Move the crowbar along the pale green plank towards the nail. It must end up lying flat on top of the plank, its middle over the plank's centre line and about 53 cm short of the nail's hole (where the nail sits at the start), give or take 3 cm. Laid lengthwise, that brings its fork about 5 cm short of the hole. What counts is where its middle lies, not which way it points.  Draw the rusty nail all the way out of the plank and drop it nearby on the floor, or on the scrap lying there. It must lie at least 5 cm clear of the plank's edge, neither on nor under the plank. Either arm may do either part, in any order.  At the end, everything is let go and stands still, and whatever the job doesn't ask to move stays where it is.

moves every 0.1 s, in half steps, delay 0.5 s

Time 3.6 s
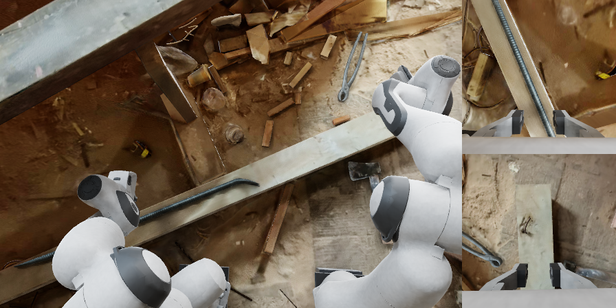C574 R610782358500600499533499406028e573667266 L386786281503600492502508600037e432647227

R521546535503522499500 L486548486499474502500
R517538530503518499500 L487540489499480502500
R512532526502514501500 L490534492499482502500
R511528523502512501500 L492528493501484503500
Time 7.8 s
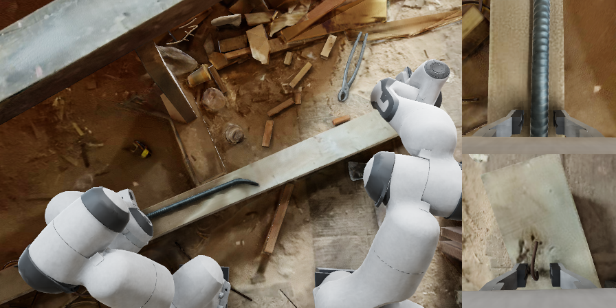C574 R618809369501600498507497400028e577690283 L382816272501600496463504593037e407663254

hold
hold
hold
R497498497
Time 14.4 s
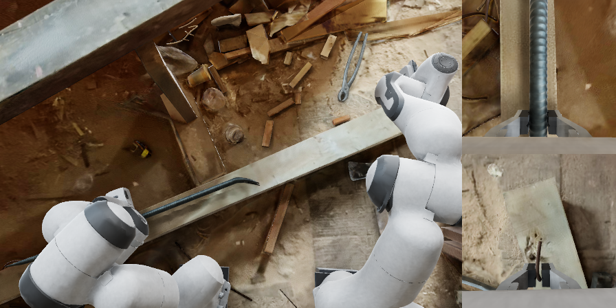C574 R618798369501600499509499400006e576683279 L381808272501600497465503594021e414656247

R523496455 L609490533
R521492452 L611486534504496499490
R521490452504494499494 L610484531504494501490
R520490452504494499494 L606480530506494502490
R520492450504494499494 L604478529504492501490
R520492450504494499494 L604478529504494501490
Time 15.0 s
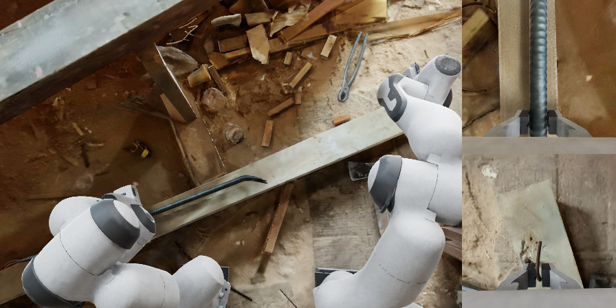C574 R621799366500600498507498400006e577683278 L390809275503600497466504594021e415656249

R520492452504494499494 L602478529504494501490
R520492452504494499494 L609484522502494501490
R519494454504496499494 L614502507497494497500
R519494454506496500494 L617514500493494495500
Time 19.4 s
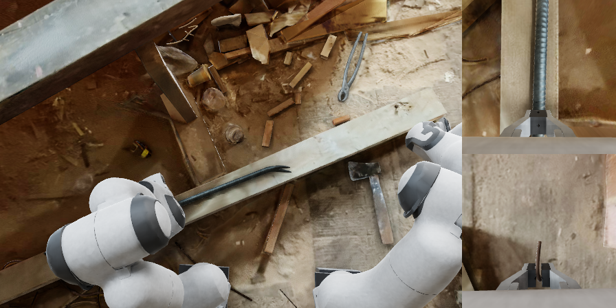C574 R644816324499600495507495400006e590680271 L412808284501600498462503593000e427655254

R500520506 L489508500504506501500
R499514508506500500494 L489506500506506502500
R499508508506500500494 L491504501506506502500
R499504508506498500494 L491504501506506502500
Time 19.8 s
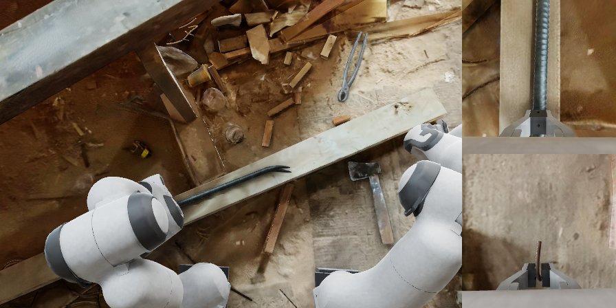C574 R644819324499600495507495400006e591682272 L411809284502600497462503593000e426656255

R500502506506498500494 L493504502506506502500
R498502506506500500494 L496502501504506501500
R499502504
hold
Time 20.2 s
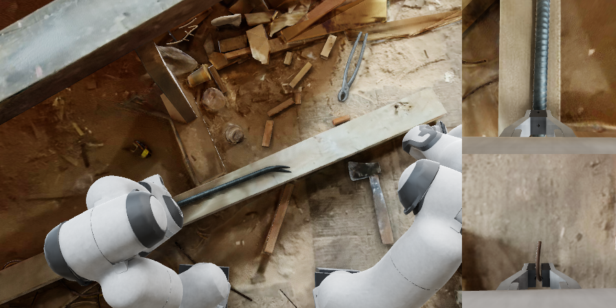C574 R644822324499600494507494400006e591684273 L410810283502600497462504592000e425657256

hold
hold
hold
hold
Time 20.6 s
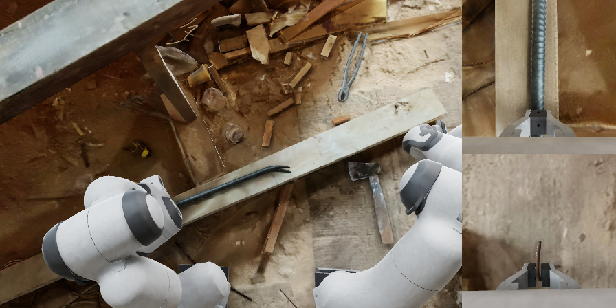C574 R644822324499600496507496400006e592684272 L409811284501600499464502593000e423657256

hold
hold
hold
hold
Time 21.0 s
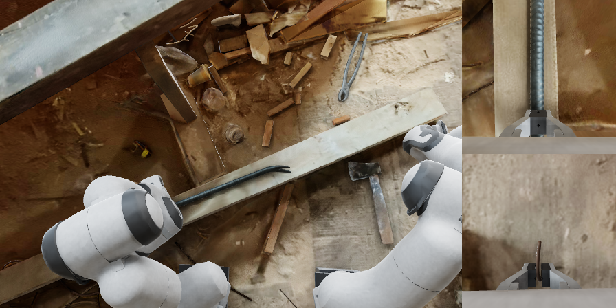C574 R644822325499600497507497400006e593684272 L409811284501600499465501594000e423658257

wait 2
L501504498
L500512500
L500516500
L500518500
L502520501
L501518503
L501514504e491512514
L501516504
L501516503
L502518501
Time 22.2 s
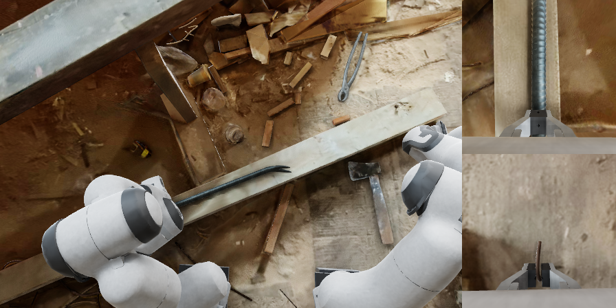C574 R644822324499600497507497400006e593684272 L409812283501600499465501594000e422658258

L503520497
L504522495
L505522491
L507524488
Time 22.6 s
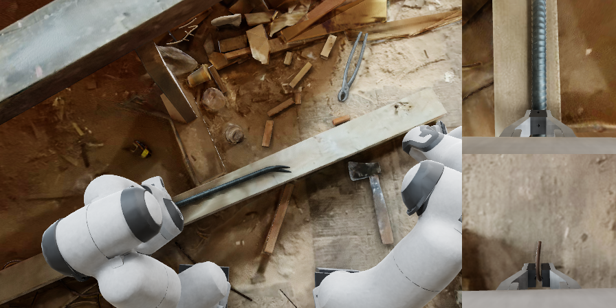C574 R644822325499600497507497400006e593684272 L409812283500600500466501594000e422659258

L508524484
L509524482495496496500
L510524478495496496500
L511522476493496495500
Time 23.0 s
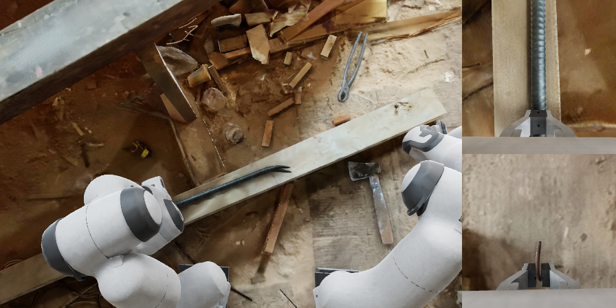C574 R644822324499600497507498400006e593684272 L409812283500600501466499594000e422659258

L510522478493496495500
L509522482495496496500
L506522489495496496500
L505524491495496496500
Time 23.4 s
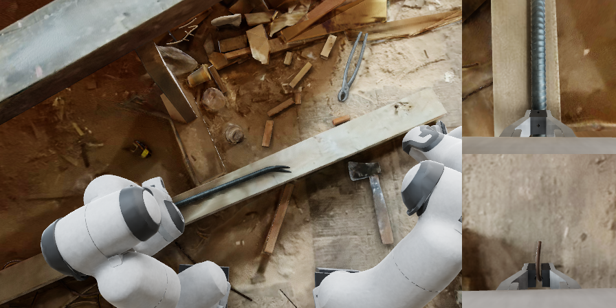C574 R644822324499600497507498400006e593684272 L409812283499600502466498594000e421659258

L500500500500500500500
hold
hold
hold
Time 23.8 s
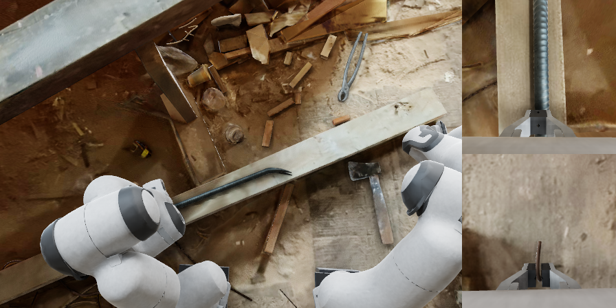C574 R644822324499600497507498400006e593684272 L410812281500600501466499594000e421659258

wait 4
R500500500500500500529 L498496506498498499538
R500500500500500500529 L498492510494496498538
R500476500500500500524 L498494512494496498527
R500450500 L498494512496496499506
R498422499 L500502511
R496402499 L501510509
R493396495 L501516509
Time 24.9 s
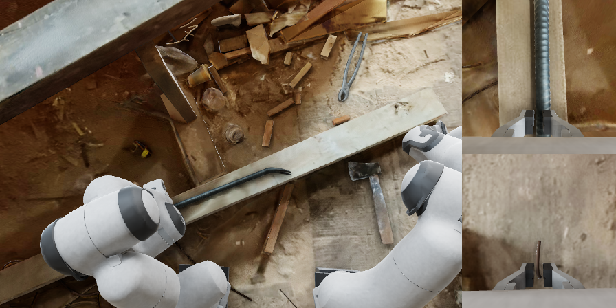C574 R644822324499600497507497400022e592683272 L410812281500600501467499594021e421659258

R492416493 L501518509
R491430488 L501520509
R494444487 L500520511
R496452488 L500520511
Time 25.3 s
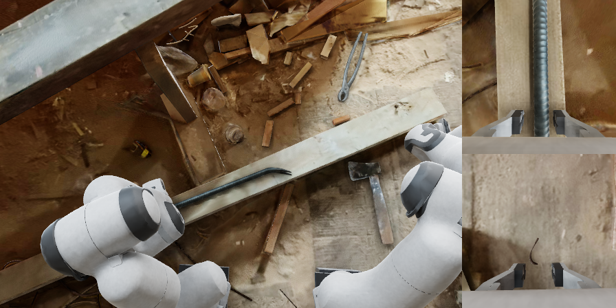C574 R645816325500600498507498400033e591680270 L410812281500600500467500594037e421659258

R497458490 L498518510
R497464490 L498518510
R499468491494498498500 L498516510
R499474491494498498500 L498514510
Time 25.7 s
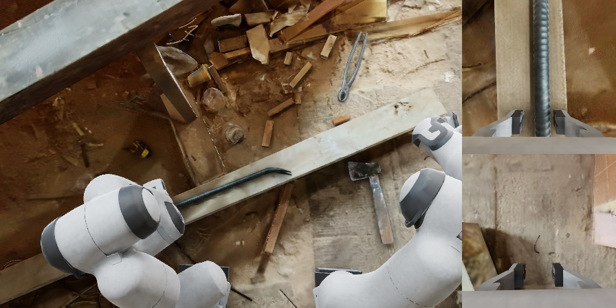C574 R644803326499600499507499400033e587672265 L410813281500600500467500594037e421660259

R501476492494498498500 L498514510
R501476492494500498500 L498512510
R502476490494500498500 L498512510
R502480490494500498500 L499512508
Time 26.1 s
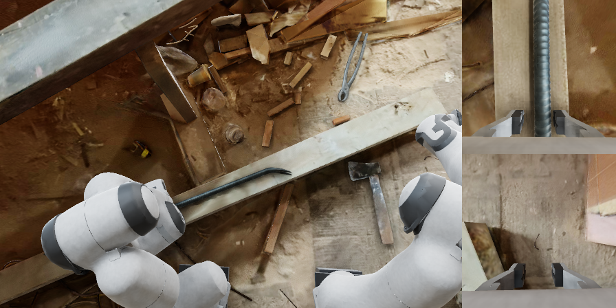C574 R644797326498600500507500400033e585669262 L410814281500600499467501594037e420661261

R501486492494500498500 L500508506
R501492492494500498500 L501506503
R501496492492500497500
R503496492492500497500
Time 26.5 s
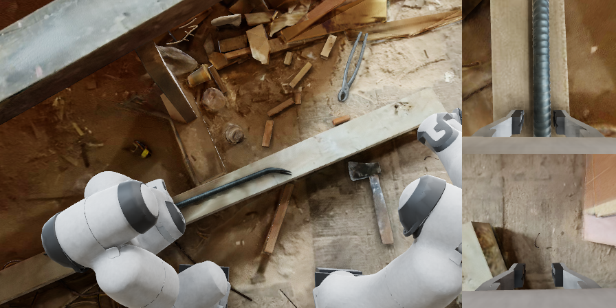C574 R644794326498600500507500400033e584667261 L410815281500600499466501594037e419662262

R503496492495500496500
R503496497
R501496498
R501498498
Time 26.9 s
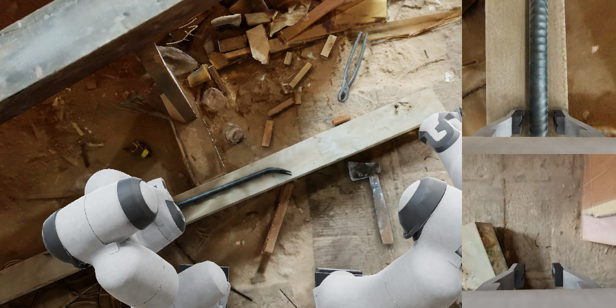C574 R643792325498600500507500400033e584666260 L410817282501600499465501594037e418663263

hold
hold
hold
hold
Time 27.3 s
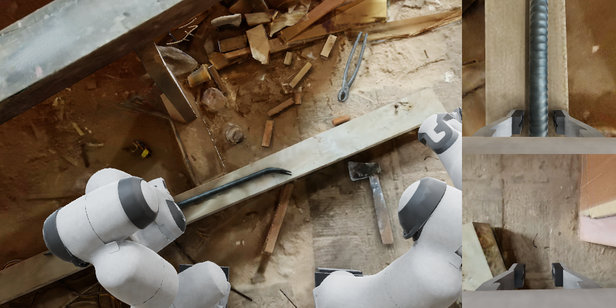C574 R644792325499600498508498400033e583666260 L410817282500600499465501594037e419664264

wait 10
L500498500500502500491
L501498498500502500491
L501498498498502499483
L500498500500500500485
L500500500498500499487
L500500500498500499491
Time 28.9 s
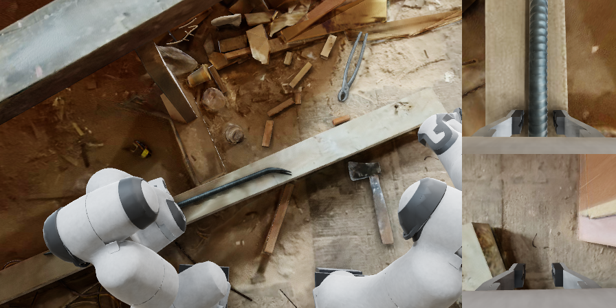C574 R644792325500600497507497400033e583666259 L410817283500600499465501594033e419663264

L500500500498500499491
L500492500498500499491
L500484500
L500468500
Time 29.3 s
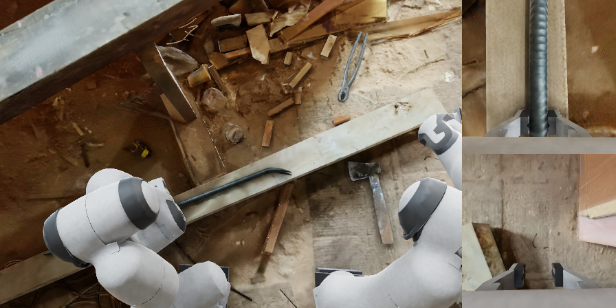C574 R644792324500600497507497400033e583666259 L410817282500600499465501594020e419663264

L500454500
L499440502
L496428505
L494430511509500503490
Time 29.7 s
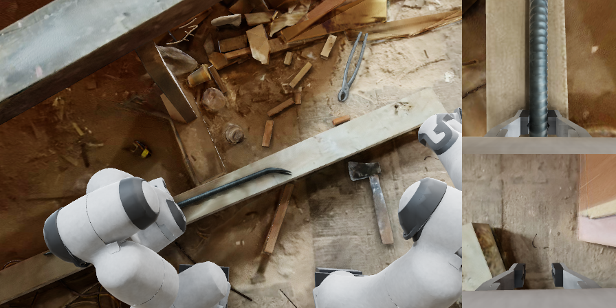C574 R644792324500600497507497400033e583666259 L410817282500600499465501594020e419663264

L491436514511500504490
L491446514511500504490
L491454512509500503490
L491458514509500503490
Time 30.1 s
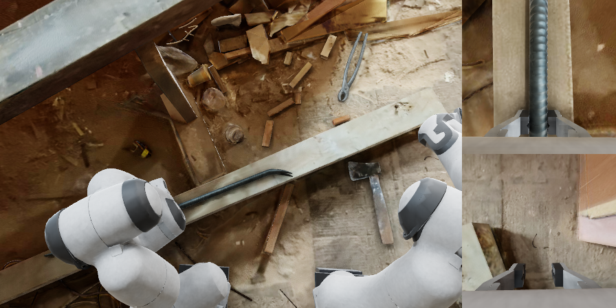C574 R644792324500600497507497400033e583666259 L411816281502600495465506594020e421662262

L490460516509500503490
L489462517509500503490
L489466519509500503490
L489472519508500503490
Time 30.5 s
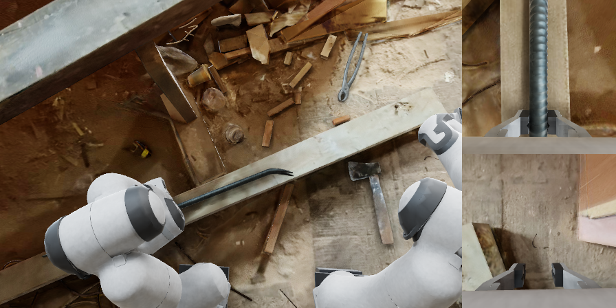C574 R644792324500600497507497400033e583666259 L411813281502600495465505594020e424658258

L492480516508500503490
L495488513
L497496508
L499504504
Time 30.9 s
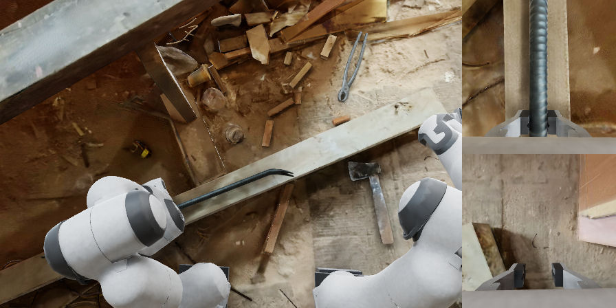C574 R644792324500600497507497400033e583666259 L411811280502600496465505594020e425657256

L499506502
L501506503
L524506511
L548504520
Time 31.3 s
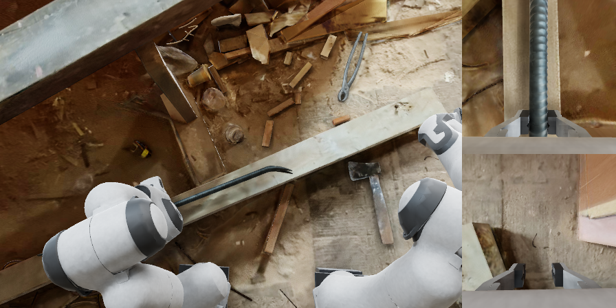C574 R644792325500600497507497400033e583666259 L410807282501600499465501594020e426654252

L575504529502498501490
L593502536503496503490
L603500537505494504490
L579500529505494504490
L576500530507494505490
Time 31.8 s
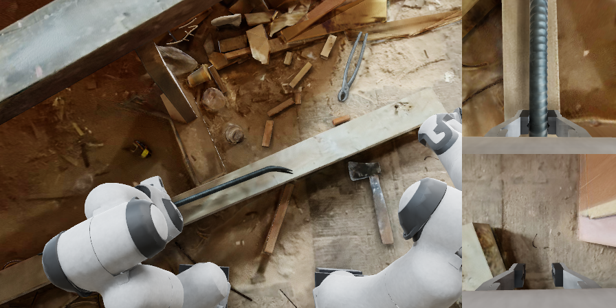C574 R644792325500600498507498400033e583666259 L411807282501600499466501594020e427654252

L574500531507492505490
L581498536507490505490
L567500533507492505490
L572500537507494505490
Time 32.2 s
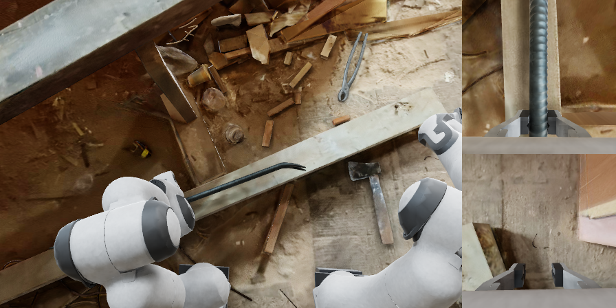C574 R644792325500600498507498400033e583666259 L423807287501600500467501594020e433654254

L574500542509494505490
L582500544509492505490
L565502538508492503490
L569504540508492503490
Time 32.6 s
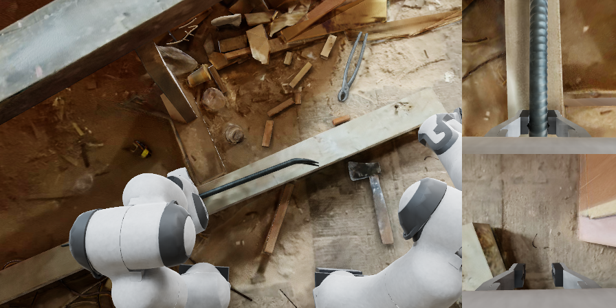C574 R644792325500600498507498400033e583666259 L434806289500600501466499594020e439654255

L570506542505492504490
L577506545505490504490
L565508538503492503490
L572510541505492504490
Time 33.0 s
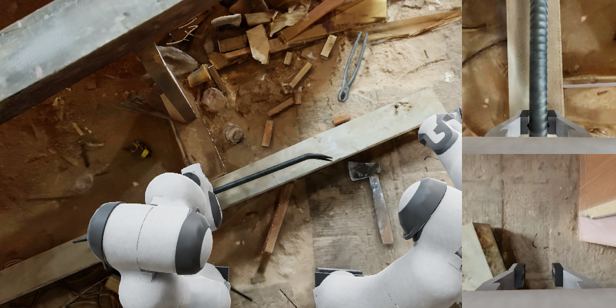C574 R644792325500600498507498400033e583666259 L445805293499600504466496594020e447654255

L574510544505492504490
L578510549505492504490
L560510545505492504490e577524498
L565508549507492505490e580526495
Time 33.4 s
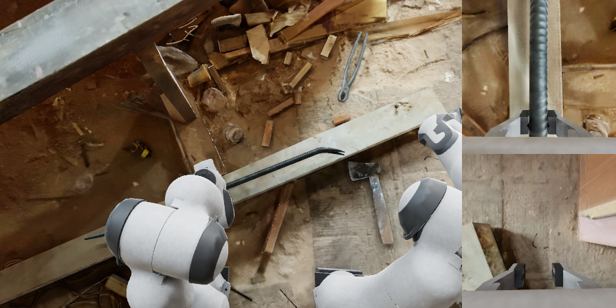C574 R644792325500600498507498400033e583666259 L456804297499600506465494593020e454655253

L568508552506492506490
L577508558506496506490
L558508553508494507490
L562506559508496507490
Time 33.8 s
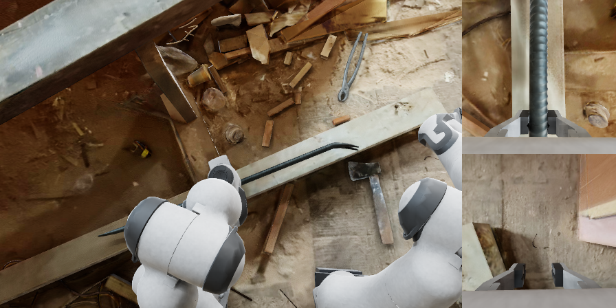C574 R644792325500600498507498400033e583666259 L467804300499600507464493593020e462656252

L563506561506496506490
L571506568506496506490
L556504563508496507490
L559510566508496507490
